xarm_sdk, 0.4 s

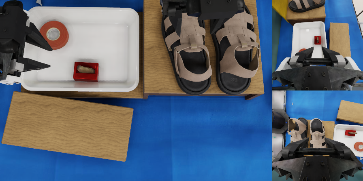R 100 -123 195, -44 -6 -90, -9 100 -3, 64. L 47 203 152, -2 -66 -75, -100 4 -1, 34. Camera -162 12 777, 21 -2 -98, 1 -100 2
right.set_servo_cartesian([100.1, -123.1, 195.0, -178.3, -26.3, -175.4])
right.set_gripper_position(846)
left.set_servo_cartesian([47.1, 202.6, 151.6, -179.4, -41.0, -92.5])
left.set_gripper_position(443)

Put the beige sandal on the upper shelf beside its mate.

right.set_servo_cartesian([104.0, -122.9, 238.2, -179.3, -25.5, -175.8])
right.set_gripper_position(850)
left.set_servo_cartesian([46.9, 202.7, 151.5, -179.3, -40.9, -92.5])
left.set_gripper_position(452)
